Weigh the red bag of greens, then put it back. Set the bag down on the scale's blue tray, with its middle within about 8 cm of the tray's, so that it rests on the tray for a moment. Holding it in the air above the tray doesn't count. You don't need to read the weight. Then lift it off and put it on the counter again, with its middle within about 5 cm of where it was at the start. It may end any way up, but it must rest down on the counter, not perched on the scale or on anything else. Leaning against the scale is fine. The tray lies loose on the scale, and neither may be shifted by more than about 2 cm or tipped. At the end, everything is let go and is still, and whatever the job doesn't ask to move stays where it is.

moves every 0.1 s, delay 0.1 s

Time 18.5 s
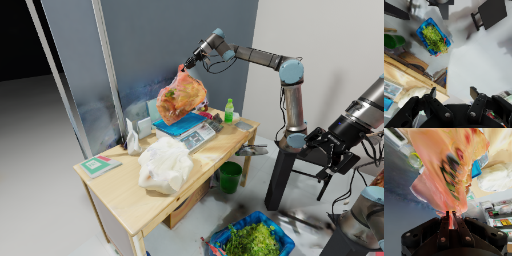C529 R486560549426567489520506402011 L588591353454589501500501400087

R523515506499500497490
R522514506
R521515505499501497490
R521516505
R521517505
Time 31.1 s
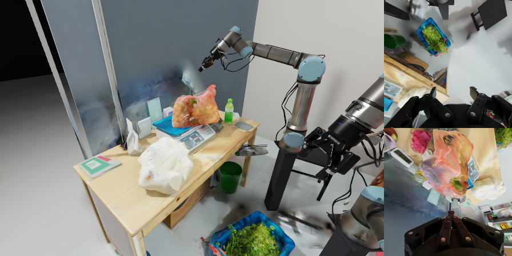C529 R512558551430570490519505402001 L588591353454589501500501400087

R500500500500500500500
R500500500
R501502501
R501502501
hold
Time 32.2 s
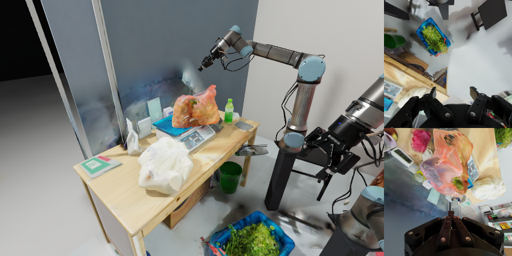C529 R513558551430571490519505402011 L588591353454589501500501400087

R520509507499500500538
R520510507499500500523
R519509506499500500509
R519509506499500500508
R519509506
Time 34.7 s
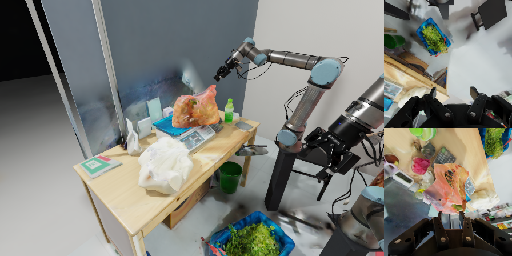C529 R541576560432572486519498402049 L588591353454589501500501400087

R509511503498500499500
R506511502
R503512501498500498500
R502512500
R501511500
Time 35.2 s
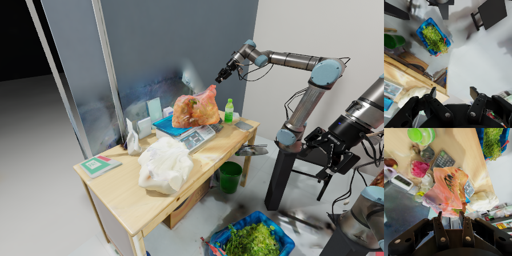C529 R544580561433573484519496402049 L588591353454589501500501400087

R501511500498500498500
R500510501
R500509501
R500509501
R500508501
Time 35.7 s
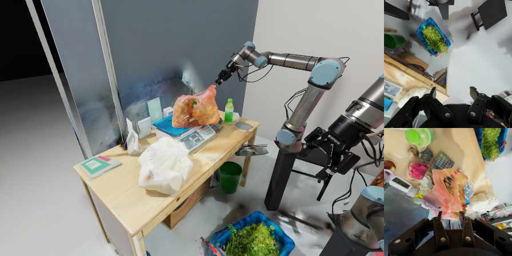C529 R544583561434574483519494402049 L588591353454589501500501400087

R500507501
R500506501499500500500
R500505500
R500505500
R500505500
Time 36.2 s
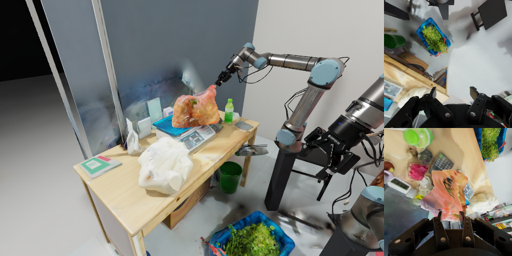C529 R544585561435574483519493402049 L588591353454589501500501400087

R500505500
R500504501499500499500
R500504501
R500504501
R500504500
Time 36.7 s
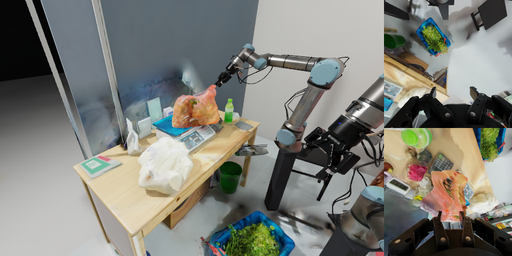C529 R544586561435574482518492402049 L588591353454589501500501400087

R500504500
R500504500
R500504500
R499502501
hold
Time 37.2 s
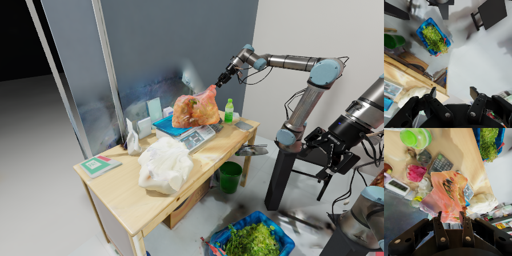C529 R544588561435574482518492402049 L588591353454589501500501400087

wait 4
R496503500
R493506499
R491509499500500499500
R490511499
R490511499501500499500
R490510499
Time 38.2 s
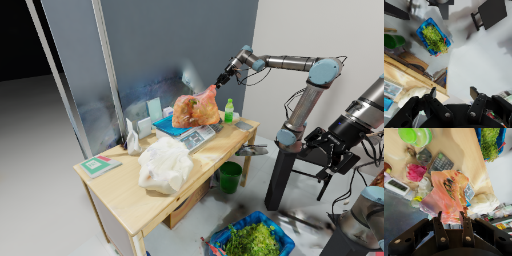C529 R542590561436574482518492402049 L588591353454589501500501400087

R491510499
R492508499
R493508498
R494507498
R495507498
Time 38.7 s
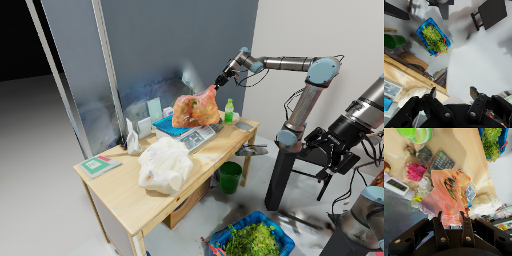C529 R539592561436575483518493402049 L588591353454589501500501400087

R495506498
R496506498
R496506498
R497505498
R497505498
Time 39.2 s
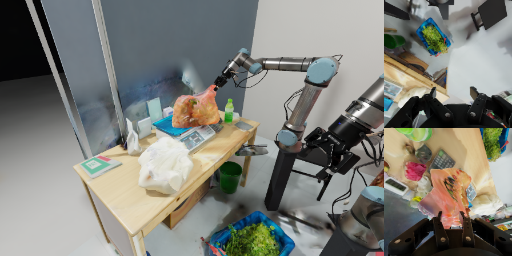C529 R538594561436575483518493402049 L588591353454589501500501400087

R497504498
R497504498
R498504499
R498504499
R498504499
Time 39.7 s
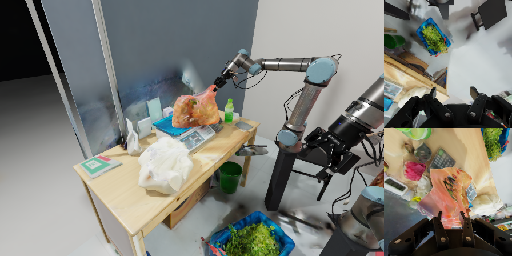C529 R537595560436575483518493402049 L588591353454589501500501400087

R498503499
R498503498
R498503498
R498504498
R498504498
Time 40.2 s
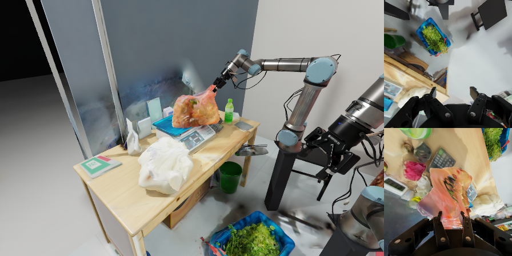C529 R536596560436575483518493402049 L588591353454589501500501400087

R498503499
R499502499500500499460
R499502499500500499460
R500501499500500499460
hold
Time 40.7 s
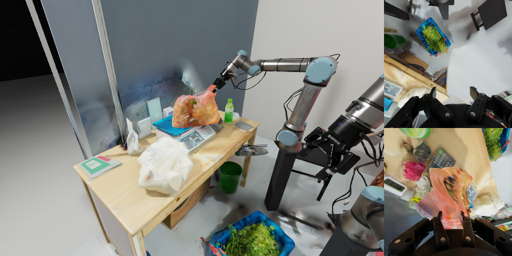C529 R536597560436575483518493402043 L588591353454589501500501400087

R500500499500500500462
R500500500500500500477
R500500500500500500486
R500500500500500500489
R500500500500500500489
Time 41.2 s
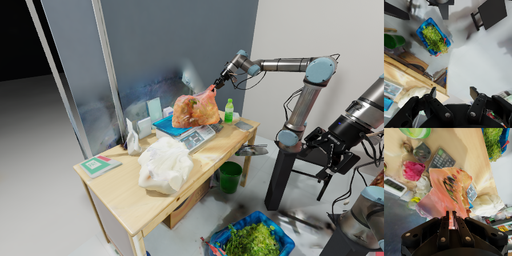C529 R536597560437575483518493402012 L588591353454589501500501400087

R500500500500500500489
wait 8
R498494500
R496488499500500501490
R494484499
R492480498501500502490
R491478498
R491477498502500502490
R491477498
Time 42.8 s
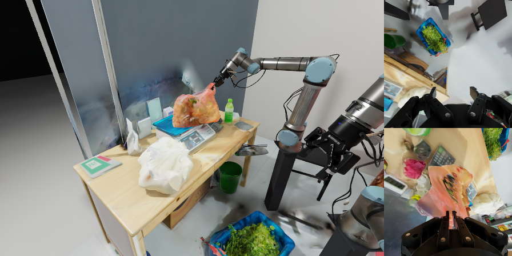C529 R534592559436575483519494402012 L588591353454589501500501400087

R490476498
R492481498
R492481498502500501490
R492481498
R491479498502500502490
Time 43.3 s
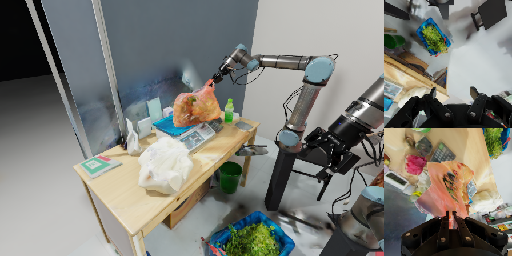C529 R532587559435574484519495402011 L588591353454589501500501400087

R490478498
R490477498
R490477498502500502490
R489477497
R489477497502499502490
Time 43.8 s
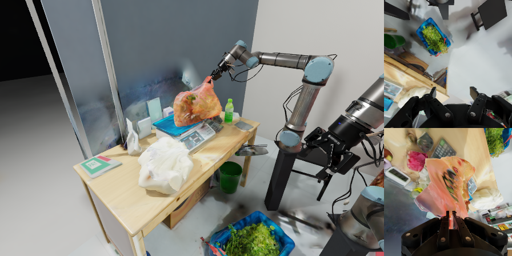C529 R529580558434574485519497402011 L588591353454589501500501400087

R488477497
R488477497502499502490
R488477497
R489479498
R489479498502500502490
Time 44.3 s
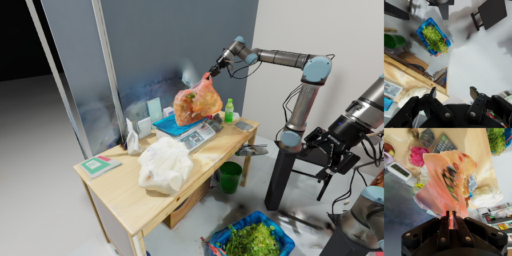C529 R525573557433573486520499402011 L588591353454589501500501400087

R488480497
R488479497502499502490
R487478497502499502490
R488481497502499502490
R488481497502499502490
